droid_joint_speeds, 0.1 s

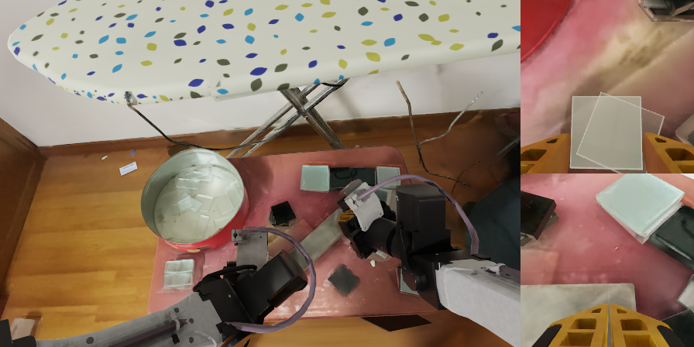R joints 16 101 39 15 -25 -25, 357 -53 41, 48 59 -65, 78 -63 0, 0. L joints -44 82 26 -14 -26 -50, 232 114 17, 54 11 -84, 19 -98 -1, 46. Camera 108 20 621, 49 18 -85, 20 -98 -10

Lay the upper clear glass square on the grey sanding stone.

[0.00, 0.07, 0.00, 0.05, 0.00, 0.00, 1.00, -0.16, -0.27, 0.36, -0.64, -0.14, -0.13, 0.57]
